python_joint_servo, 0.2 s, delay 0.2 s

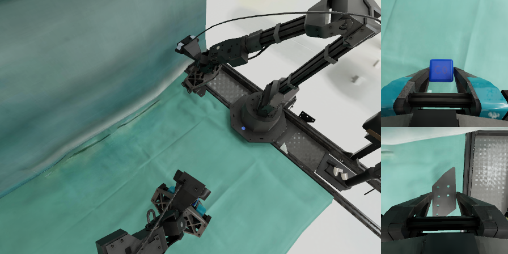R joints -64 -19 58 -17 34 39, 244 -381 64, 36 0 -93, 2 -100 1, 46. L joints -11 24 6 31 29 -47, -47 -82 70, 14 -58 -80, -97 -23 0, 41. Camera -119 -17 689, 34 -31 -89, -68 -74 0
right.servo_j([-1.110, -0.330, 1.009, -0.303, 0.588, 0.677])
right.gripper.move(0.046)
left.servo_j([-0.195, 0.427, 0.104, 0.535, 0.498, -0.816])
left.gripper.move(0.041)

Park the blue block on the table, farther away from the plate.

right.servo_j([-0.910, -0.348, 1.014, -0.330, 0.592, 0.727])
right.gripper.move(0.035)
left.servo_j([-0.109, 0.265, 0.353, 0.455, 0.361, -0.699])
left.gripper.move(0.029)
